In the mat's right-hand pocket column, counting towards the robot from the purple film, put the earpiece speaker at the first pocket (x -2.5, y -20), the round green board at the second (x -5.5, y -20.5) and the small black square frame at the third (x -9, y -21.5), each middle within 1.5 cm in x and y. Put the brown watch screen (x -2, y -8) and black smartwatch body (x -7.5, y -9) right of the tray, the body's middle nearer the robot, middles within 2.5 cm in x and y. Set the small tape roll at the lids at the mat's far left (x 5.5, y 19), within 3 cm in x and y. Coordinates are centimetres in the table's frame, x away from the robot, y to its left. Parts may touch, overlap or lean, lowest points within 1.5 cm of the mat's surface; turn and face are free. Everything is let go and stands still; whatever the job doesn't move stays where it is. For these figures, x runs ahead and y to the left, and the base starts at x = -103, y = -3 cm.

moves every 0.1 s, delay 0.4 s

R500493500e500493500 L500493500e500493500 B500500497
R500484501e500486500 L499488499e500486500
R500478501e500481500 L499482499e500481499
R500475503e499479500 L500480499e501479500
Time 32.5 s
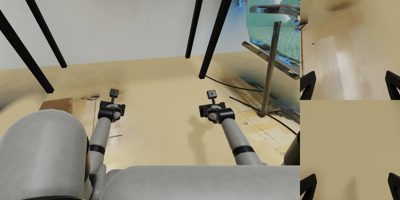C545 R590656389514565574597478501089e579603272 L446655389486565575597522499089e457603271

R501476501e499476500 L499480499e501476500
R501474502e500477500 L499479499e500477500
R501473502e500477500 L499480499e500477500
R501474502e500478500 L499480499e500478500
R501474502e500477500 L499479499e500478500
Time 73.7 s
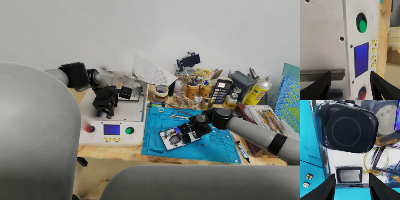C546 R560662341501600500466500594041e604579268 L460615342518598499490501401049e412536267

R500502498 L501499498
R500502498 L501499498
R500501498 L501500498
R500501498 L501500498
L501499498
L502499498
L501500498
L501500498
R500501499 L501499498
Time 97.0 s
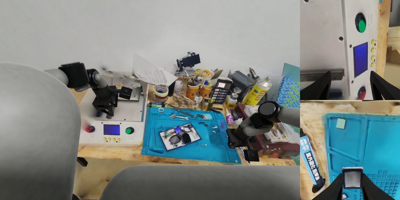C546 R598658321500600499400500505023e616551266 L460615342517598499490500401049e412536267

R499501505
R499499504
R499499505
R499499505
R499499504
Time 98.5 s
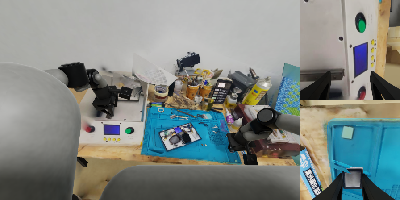C546 R600664321500600500400500507023e616555266 L460615342517598499490500401049e412536267

R500500501500500500509
R500499500500500500505
hold
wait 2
R500493500
R500487500
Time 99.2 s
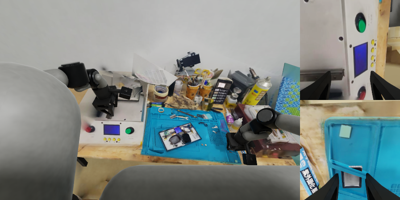C546 R600665321499600500400499507032e616555266 L460615342517598499490500401049e412536267

R496475500499499500500
R494464503500498499500
R479469506500496499500
R468480508500494498500
R450487510499492499500
R437488512499490501500
R434486516500489501500
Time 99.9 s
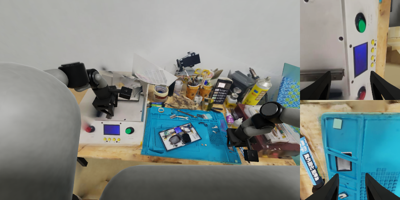C546 R596655323499600501400499507032e616550266 L460615342517598499490500401049e412536267

R436485518500489501500
R438486515500490501500
R441488514500491500500
R454494511500492499500
R462499509500493500500
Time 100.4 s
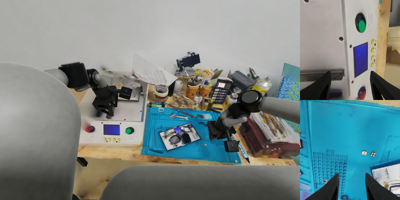C546 R572649329500600500400500494032e612552272 L460615342517598499490500401049e412536267

R479510503499496500500
R491518500
R498519498
R498518496
R498512498
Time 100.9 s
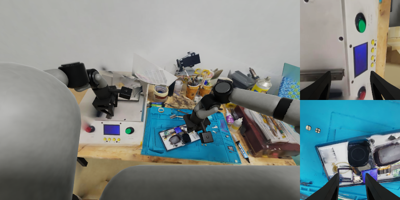C546 R549646336499600501402499482032e603559283 L460615342517598499490500401049e412536267

R499510499
R499506499
R500502499
hold
hold
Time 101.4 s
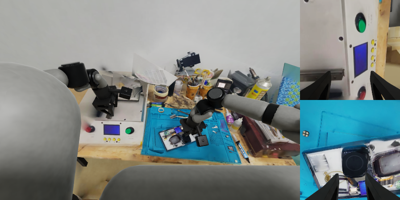C546 R547654336500600500402500481032e600564284 L460615342517598499490500401049e412536267

hold
hold
hold
hold
R499505499500499500523
R497511498500498500523
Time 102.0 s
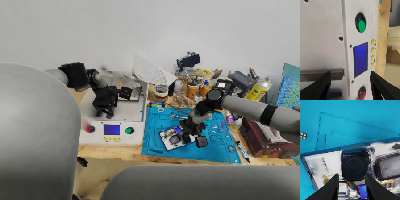C546 R547655335500600500402500481032e599565284 L460615342517598499490500401049e412536267

R497515496500499500514
R497516496
R499512498
R499508499
R499503500
